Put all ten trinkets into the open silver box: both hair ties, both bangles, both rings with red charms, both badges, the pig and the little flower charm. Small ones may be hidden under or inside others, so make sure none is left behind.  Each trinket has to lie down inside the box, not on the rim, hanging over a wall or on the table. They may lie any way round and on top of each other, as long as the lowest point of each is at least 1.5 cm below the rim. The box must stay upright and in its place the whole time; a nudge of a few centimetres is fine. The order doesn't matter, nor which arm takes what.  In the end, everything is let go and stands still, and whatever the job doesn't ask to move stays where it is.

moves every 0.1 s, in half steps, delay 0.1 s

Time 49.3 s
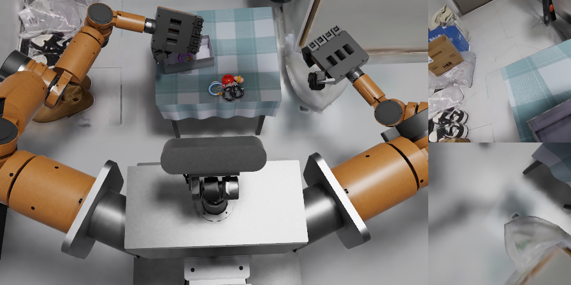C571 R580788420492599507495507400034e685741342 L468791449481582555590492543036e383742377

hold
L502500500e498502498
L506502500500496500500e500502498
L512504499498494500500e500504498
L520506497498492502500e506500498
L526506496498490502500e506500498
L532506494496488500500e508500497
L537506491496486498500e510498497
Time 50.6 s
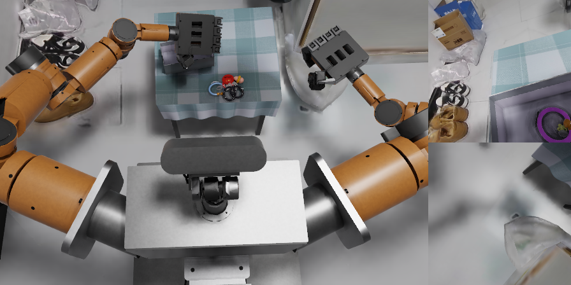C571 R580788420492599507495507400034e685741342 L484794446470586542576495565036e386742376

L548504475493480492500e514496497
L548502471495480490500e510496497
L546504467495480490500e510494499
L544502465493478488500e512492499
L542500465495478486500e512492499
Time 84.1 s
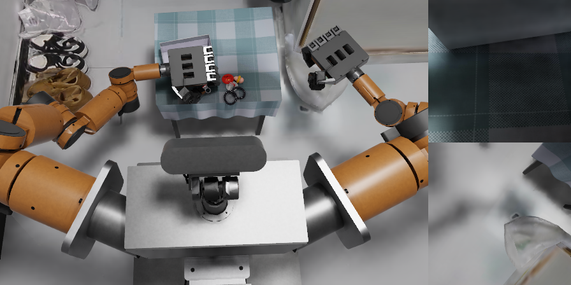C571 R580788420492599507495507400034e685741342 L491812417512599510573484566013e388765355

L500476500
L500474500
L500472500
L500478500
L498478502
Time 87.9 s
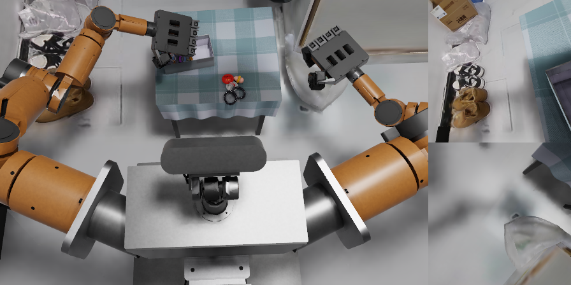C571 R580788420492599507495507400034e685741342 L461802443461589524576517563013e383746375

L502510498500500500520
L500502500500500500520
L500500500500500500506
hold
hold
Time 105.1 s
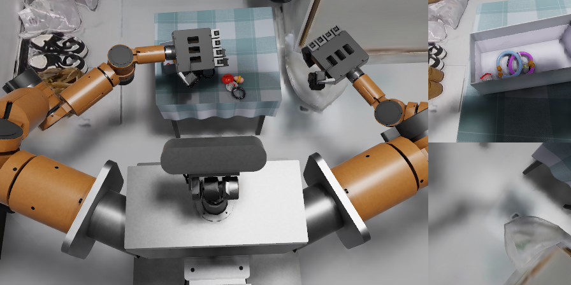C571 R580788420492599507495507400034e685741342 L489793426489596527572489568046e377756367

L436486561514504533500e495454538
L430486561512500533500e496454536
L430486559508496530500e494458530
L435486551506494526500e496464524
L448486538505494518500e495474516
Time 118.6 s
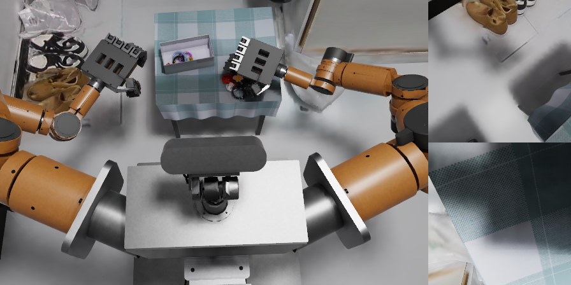C571 R520812427488598519551522417028e638750378 L430788414507599509488492599061e332732369

R500476500
R500472502
R500470502
R500472500
R500472500
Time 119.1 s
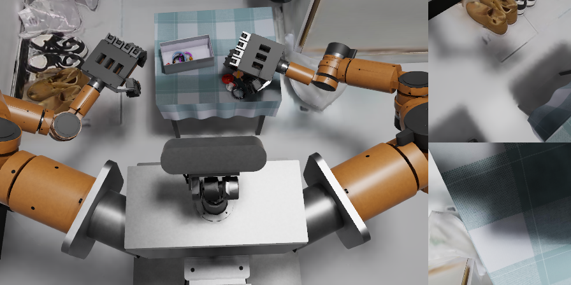C571 R520805427488598519551522417028e641747379 L430788414507599509488492599061e332732369

R500470502
R500470502
R500478502
R500490502
hold
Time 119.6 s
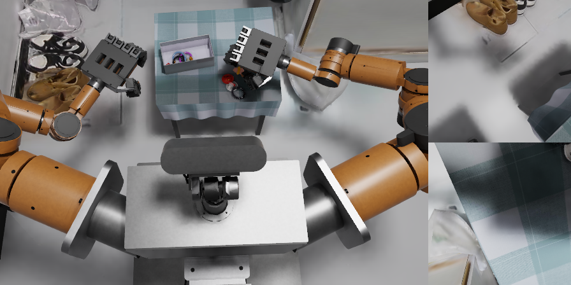C571 R520798427488597519551522417028e644745379 L430788414507599509488492599061e332732369

hold
hold
R490498497500498500500
R478500494
R475500492500498500500
R475500492500496500500
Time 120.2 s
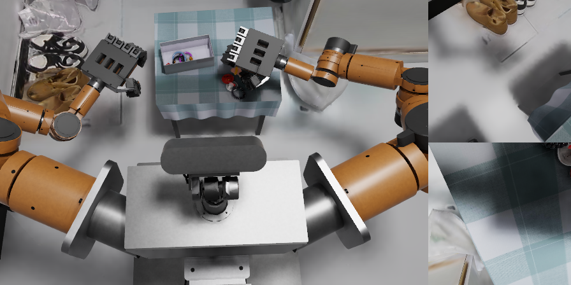C571 R517798426488597519552522418028e642745380 L430788414507599509488492599061e332732369

R473500492
R473500492500498500500
R473500492500496500500
R473500492
R473498492
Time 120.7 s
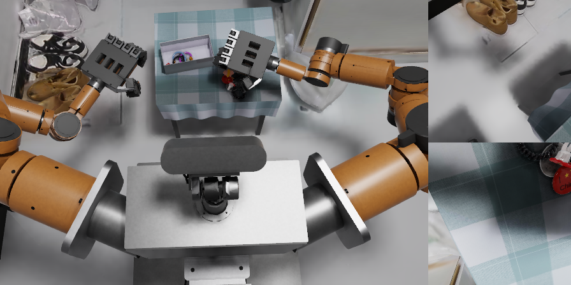C571 R510798424488597518555522419028e636745381 L430788414507599509488492599061e332732369

R482498495500498500500
R482500495
R478500494500496500500
R473500490
R473500492
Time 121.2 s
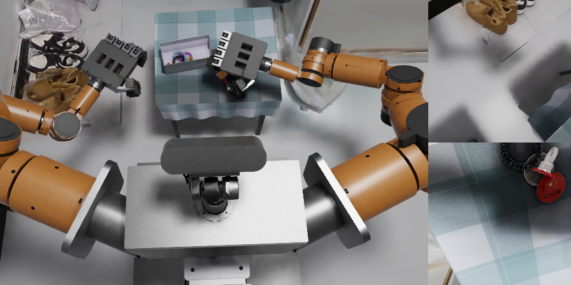C571 R504798423487598518556522421028e631746382 L430788414507599509488492599061e332732369

R471500492500496500500
R471500492
R473500492e478508496
R486500495
R488508495500498500500
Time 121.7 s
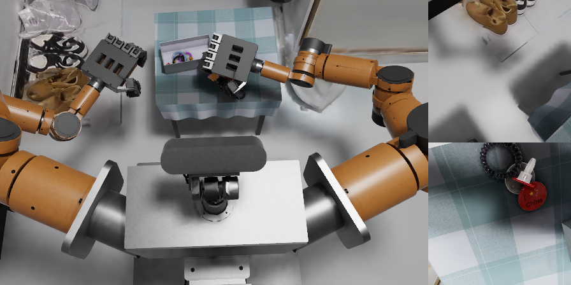C571 R497798421487597518558522422028e625746382 L430788414507599509488492599061e332732369

R484518495
R479520493500496500500
R479520493
R482520495e477514490
R488514495e485514489
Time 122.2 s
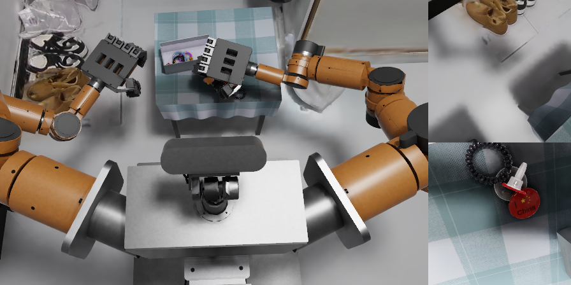C571 R493803419486597518560522423028e620747381 L430788414507599509488492599061e332732369

R496516498
R500524500
R500528498
R500530498
R500520498
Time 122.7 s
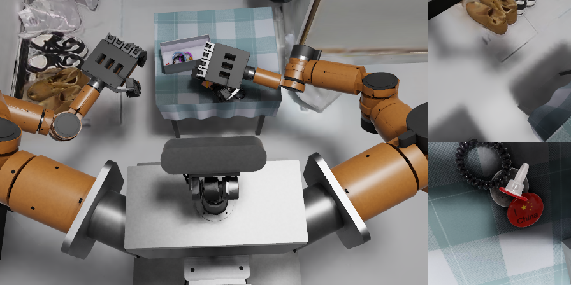C571 R492808419486597518560522423029e616750379 L430788414507599509488492599061e332732369

R500514498
R500516500
R500516500
R500514500
R500508500500498500520
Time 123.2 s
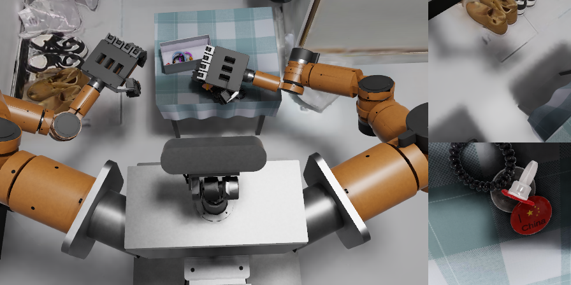C571 R492812419486597518560522423029e614752378 L430788414507599509488492599061e332732369

R500502498500498500520
R500500500500500500506
hold
hold
hold
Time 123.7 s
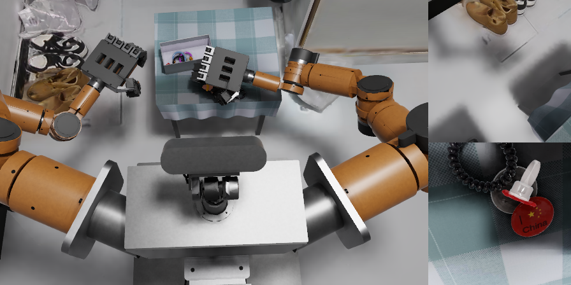C571 R492813419486597518560522423047e614751378 L430788414507599509488492599061e332732369

hold
R502498496500500500505
R506494494500500500505
R504484496
R500476500
R500470502
R500478500
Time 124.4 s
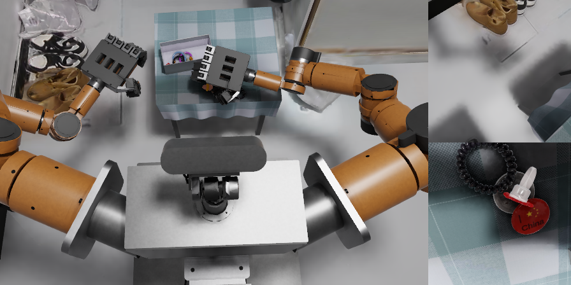C571 R492809418486598517560522423052e616751378 L430788414507599509488492599061e332732369

R500480500e512502499
R500474500e514502501
R500470502
R500480502
R500492500
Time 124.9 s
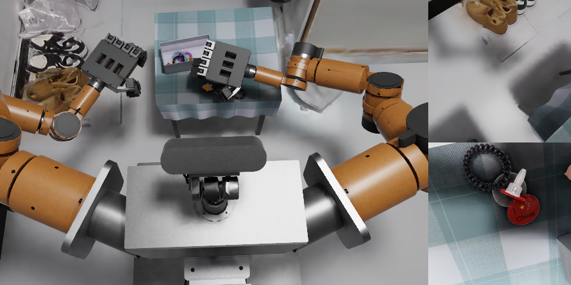C571 R493803418486598517560522423052e620750379 L430788414507599509488492599061e332732369

hold
hold
hold
R504500500e506502498
R518498497496504504500e522510493
R534494494493508509500e541516485
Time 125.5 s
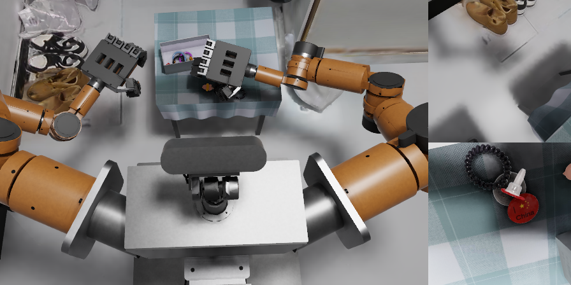C571 R493802418486597517560522423052e622750379 L430788414507599509488492599061e332732369

R553494490491512511500e561522478
R572490493491518513500e576524469
R590486500489522513500e589522460
R607484507489526513500e599516453
R623480512491530511500e604508445
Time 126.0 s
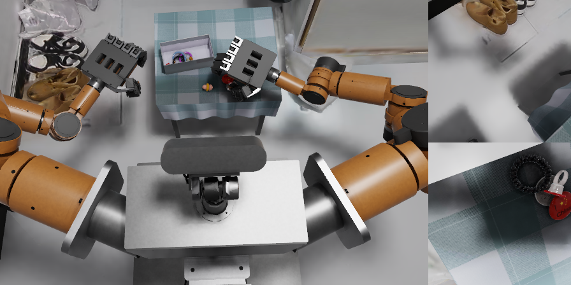C571 R512798417477596513544522413052e640755371 L430788414507599509488492599061e332732369

R637480513488532507500e608498438
R645480514490534503500e606486437
R649480514490534497500e600474437
R645482508490532495500e592464440
R637482503491528493500e581458446
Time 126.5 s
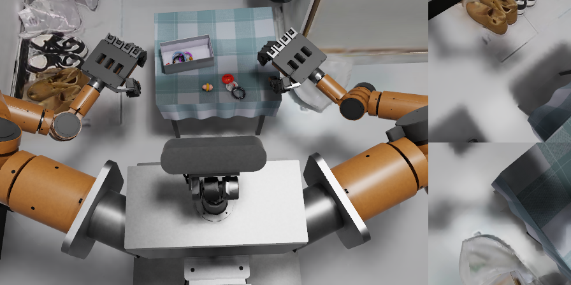C571 R549792421479597512514516402052e667753356 L430788414507599509488492599061e332732369

R622486496491524489500e571454453
R604488493491520487500e555456460
R582490490493514488500e544460469
R560492492495510492500e531468480
R534496494496506496500e517480489
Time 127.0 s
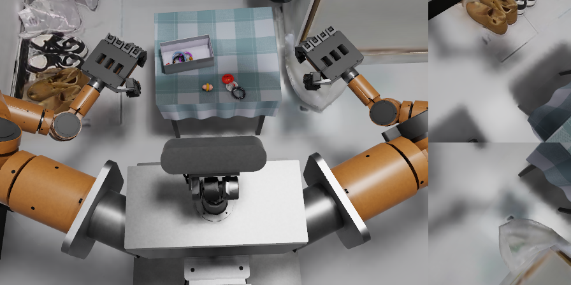C571 R577788420491599509496509400052e683742345 L430788414507599509488492599061e332732369

R512498497e506494496
hold
hold
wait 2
L510502501e506506502
L539508509504504502500e526522506
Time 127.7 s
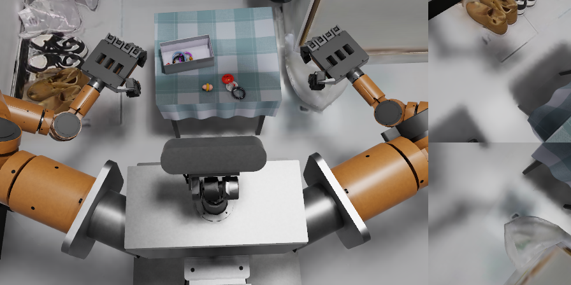C571 R580788420492599508495507400052e685740343 L431788415507599509488492599061e334733369

L577516517508510501500e551542509
L610520521508512501500e575558507
L632522523508510503500e596568501
L646522518508510503500e612570494
L649522510506510504500e619564484
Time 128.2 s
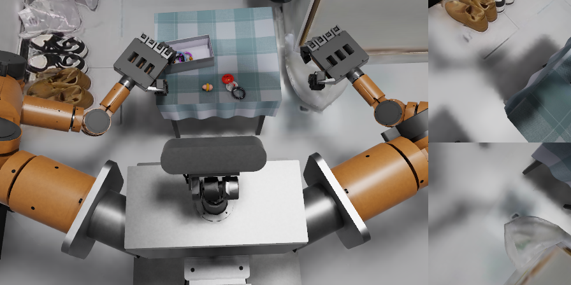C571 R580788420492599508495507400052e685740343 L457793420505599516497485599061e351745370

L642520500502508504500e619554476
L630520491498506504500e612542470
L607518487496506504500e596530469
L579514485496504504500e572518473
L547508489e545508483
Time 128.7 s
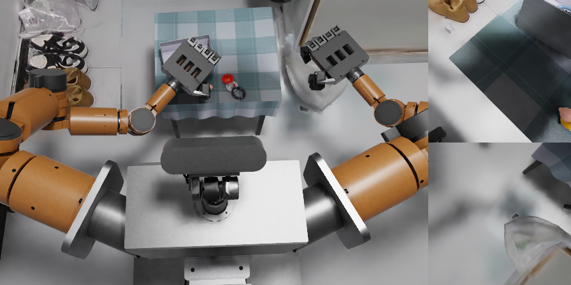C571 R580788420492599508495507400052e685740343 L490799419501599516504484599061e378757364

L520502495e518502493
hold
hold
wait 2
L492510501500500500495
L486522501500500500495
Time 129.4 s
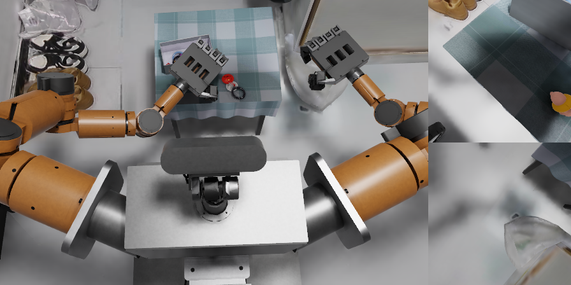C571 R580788420492599508495507400052e685740343 L494800418501599515505485599059e383758362

L488522501
L490520499500500502495
L488524499500500500495
L488526501
L488526501
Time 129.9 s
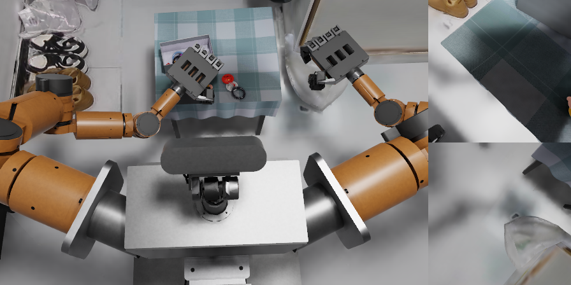C571 R580788420492599508495507400052e685740343 L491806418501599515505485599050e381759361

L492518501
L496518500
L498524500
L500516500
L500512500
